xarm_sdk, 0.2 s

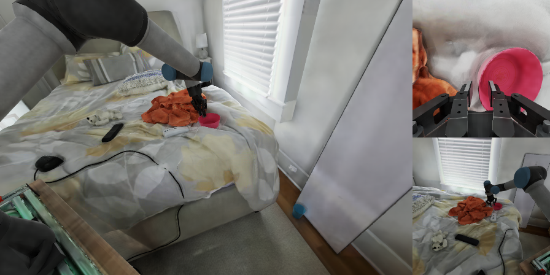R 773 101 45, -7 -30 -95, -33 -89 30, 24. Camera 126 -375 452, 66 48 -58, 53 -84 -8
arm.set_servo_cartesian([773.0, 101.3, 44.9, 162.2, -1.9, -19.7])
arm.set_gripper_position(239)

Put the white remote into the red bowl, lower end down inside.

arm.set_servo_cartesian([754.5, 126.3, 99.2, 164.6, -2.2, -22.0])
arm.set_gripper_position(312)
